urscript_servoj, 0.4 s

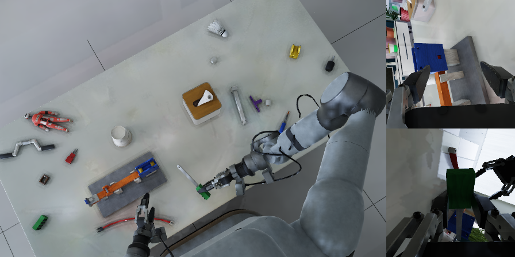R joints 1 40 -115 89 -62 -10 45, 220 -75 95, 7 93 -37, -22 38 90, 32. L joints 19 -32 98 -113 10 33 -40, 266 100 109, 68 -47 -56, -57 13 -81, 71. Camera 143 0 1365, 21 -12 -97, -48 -88 0
servoj([0.0208, 0.6943, -2.0060, 1.5514, -1.0835, -0.1663, 0.7842]) # right
rq_move(174) # right
servoj([0.3258, -0.5648, 1.7185, -1.9765, 0.1706, 0.5829, -0.6913]) # left
rq_move(75) # left

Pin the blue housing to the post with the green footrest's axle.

servoj([-0.1702, 0.8129, -1.8939, 1.4301, -0.9310, -0.1836, 0.9449]) # right
rq_move(255) # right
servoj([0.3585, -0.5545, 1.6756, -1.9761, 0.1975, 0.5853, -0.6666]) # left
rq_move(77) # left
